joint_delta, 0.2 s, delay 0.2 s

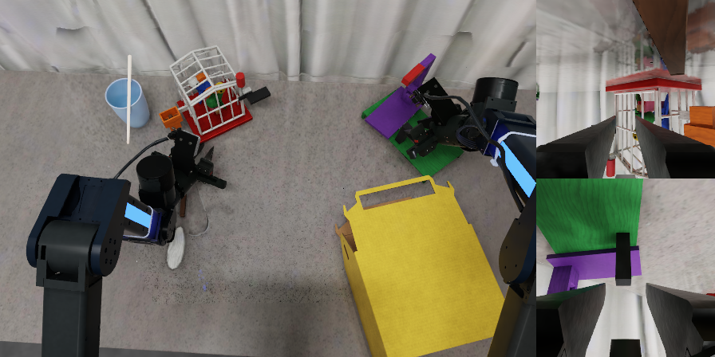R joints -11 145 108 -24 -28 -41, 576 -288 105, 49 38 -78, -60 80 1, 37. L joints -5 149 69 57 17 8, 550 154 55, 84 -37 -40, 40 91 0, 22. Camera 138 -3 873, 39 2 -92, 2 -100 -2

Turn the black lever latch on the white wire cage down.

R500497498520497503501 L506524544480462479501
